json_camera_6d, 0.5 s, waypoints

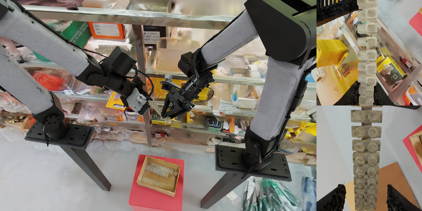R 33 34 627, -65 72 25, 51 17 84, 45. L -36 -20 667, 66 36 66, -62 76 20, 16. Camera 1243, 0 -62 -78
{"right": {"position": [0.033, 0.034, 0.627], "rotation": [-0.567, -0.670, 0.479, 0.512, 0.168, 0.842], "gripper": 0.045}, "left": {"position": [-0.036, -0.020, 0.667], "rotation": [0.434, 0.540, -0.721, -0.618, 0.761, 0.198], "gripper": 0.016}}

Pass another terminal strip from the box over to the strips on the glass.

{"right": {"position": [0.085, 0.025, 0.600], "rotation": [-0.593, -0.654, 0.469, 0.511, 0.144, 0.847], "gripper": 0.046}, "left": {"position": [-0.038, -0.021, 0.666], "rotation": [0.440, 0.534, -0.722, -0.607, 0.769, 0.199], "gripper": 0.004}}
